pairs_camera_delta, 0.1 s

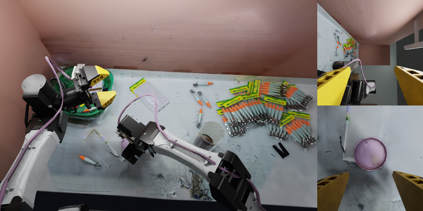R -87 168 772, -25 32 91, 57 -71 41, 94. L -153 -64 570, 90 -37 22, -1 -52 -85, 94. Camera 804, 0 -50 -86

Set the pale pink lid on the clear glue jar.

R: position x=-5 y=+2 z=+14 rotation rx=-0.4 ry=+0.3 rz=-0.1 grip=+1 | L: position x=+0 y=+0 z=+0 grip=+1
